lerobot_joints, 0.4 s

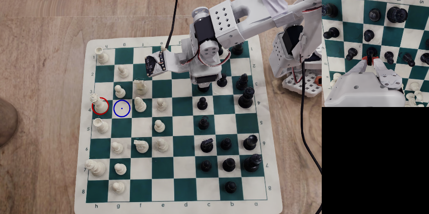R joints -8 -6 32 64 90, 170 26 40, 0 -2 -100, -8 100 -2, 7. Camera 201 262 558, 8 -35 -93, -100 3 -10
{"j1.pos": -8.2, "j2.pos": -6.0, "j3.pos": 31.9, "j4.pos": 64.0, "j5.pos": 89.5, "grip.pos": 6}

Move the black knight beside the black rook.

{"j1.pos": -8.8, "j2.pos": -8.3, "j3.pos": 28.4, "j4.pos": 70.3, "j5.pos": 88.9, "grip.pos": 0}
